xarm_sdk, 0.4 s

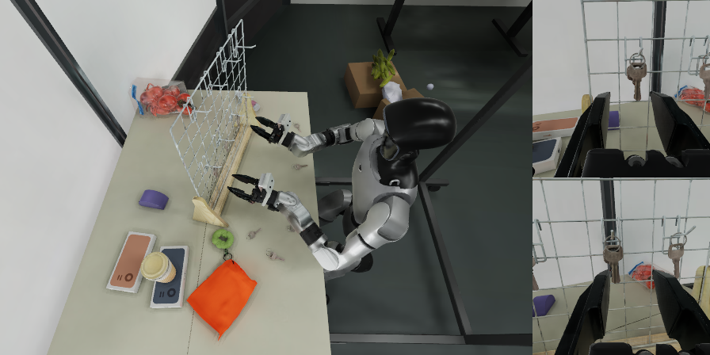R 378 -191 219, 92 -26 29, -26 -96 -5, 36. L 412 41 218, 95 -17 28, -17 -98 -3, 37. Camera 276 420 885, 6 -52 -85, -99 -11 0
right.set_servo_cartesian([377.5, -190.6, 218.5, -10.4, -72.9, 174.8])
right.set_gripper_position(380)
left.set_servo_cartesian([412.4, 40.9, 218.2, -7.2, -73.9, 177.2])
left.set_gripper_position(383)

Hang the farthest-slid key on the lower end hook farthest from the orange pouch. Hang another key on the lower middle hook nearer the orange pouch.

right.set_servo_cartesian([315.7, -249.1, 156.3, -114.7, -80.4, 260.7])
right.set_gripper_position(388)
left.set_servo_cartesian([337.6, 102.1, 144.5, -171.4, -78.5, -23.1])
left.set_gripper_position(391)
